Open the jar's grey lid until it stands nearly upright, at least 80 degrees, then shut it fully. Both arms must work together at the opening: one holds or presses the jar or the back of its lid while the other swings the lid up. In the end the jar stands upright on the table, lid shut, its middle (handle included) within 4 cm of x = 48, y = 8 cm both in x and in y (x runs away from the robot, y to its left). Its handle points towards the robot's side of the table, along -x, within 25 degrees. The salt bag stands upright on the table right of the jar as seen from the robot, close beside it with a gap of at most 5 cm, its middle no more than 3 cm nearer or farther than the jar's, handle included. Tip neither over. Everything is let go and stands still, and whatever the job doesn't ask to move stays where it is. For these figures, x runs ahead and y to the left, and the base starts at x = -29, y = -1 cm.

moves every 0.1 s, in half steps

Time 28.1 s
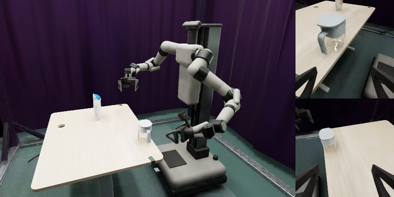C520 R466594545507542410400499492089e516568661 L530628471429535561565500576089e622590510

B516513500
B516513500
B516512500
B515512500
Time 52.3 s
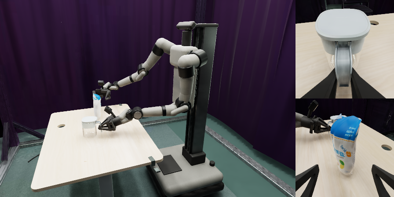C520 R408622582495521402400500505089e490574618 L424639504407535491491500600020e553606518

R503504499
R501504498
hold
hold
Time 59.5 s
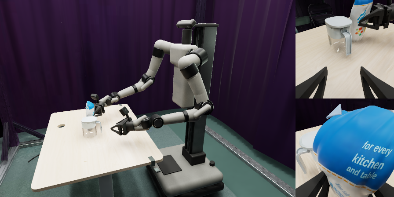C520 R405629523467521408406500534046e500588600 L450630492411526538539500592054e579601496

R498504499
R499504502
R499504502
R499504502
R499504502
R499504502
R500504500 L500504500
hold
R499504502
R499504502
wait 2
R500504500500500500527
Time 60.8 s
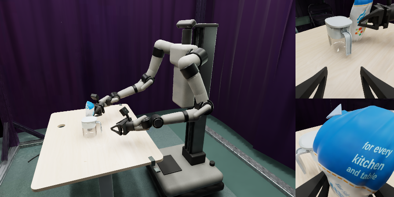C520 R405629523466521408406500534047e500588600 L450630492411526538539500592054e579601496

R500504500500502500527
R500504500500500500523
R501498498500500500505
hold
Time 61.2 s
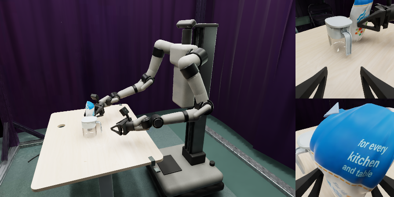C520 R404629523465521409406500535071e500588600 L450630492411526538539500592054e579601496

hold
hold
R506500513
R510494527
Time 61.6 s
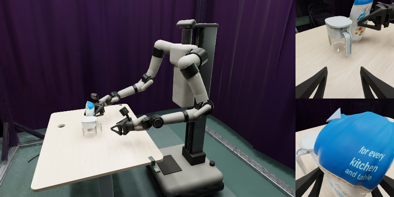C520 R405628523466521408406500535071e500588601 L450630492411526538539500592054e579601496

R517488550
R523486563
R520492553
R516498546
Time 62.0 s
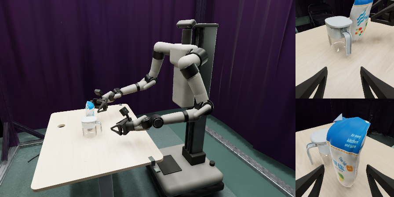C520 R409625534466521408406500535071e506591613 L450630492411526538539500592054e579601496

R514492541
R510488539
R508494532
R509496524
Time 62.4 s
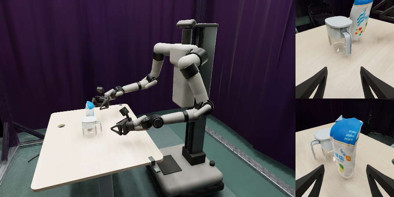C520 R411622540466521409406500535071e509592619 L450630492411526538539500592054e579601496

R507498515
R504496514
R504496514
R503496516
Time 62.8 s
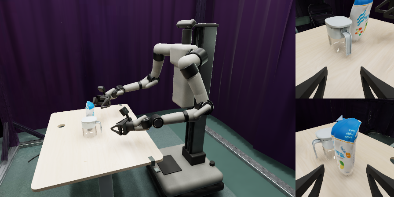C520 R412621543465521409407499535071e511592621 L450630492411526538539500592054e579601496

R505496516
R506496515
R503498510
R503500503
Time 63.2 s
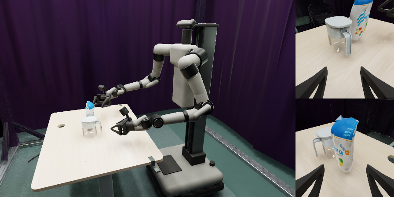C520 R412621545465521409407499536071e512592623 L450630492411526538539500592054e579601496

hold
hold
hold
hold
hold
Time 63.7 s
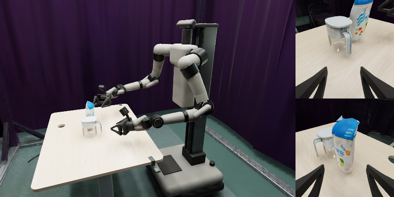C520 R413621545465521409407500536071e512592623 L450630492411526538539500592054e579601496

hold
hold
hold
hold
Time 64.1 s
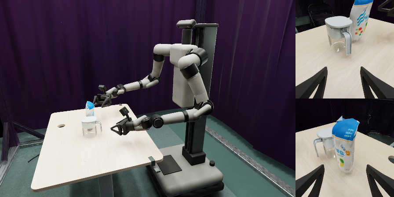C520 R413621545465521409407500536071e512592623 L450630492411526538539500592054e579601496

hold
hold
hold
hold
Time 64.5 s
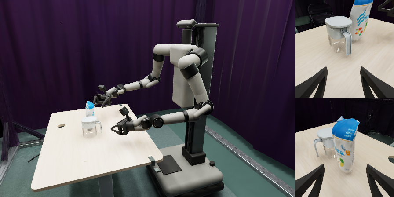C520 R413621545465521409407500536071e512592623 L450630492411526538539500592054e579601496

hold
hold
hold
hold
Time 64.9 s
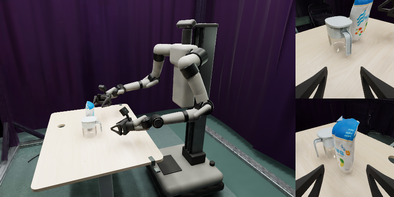C520 R413621545465521409407500536071e512592623 L450630492411526538539500592054e579601496

done
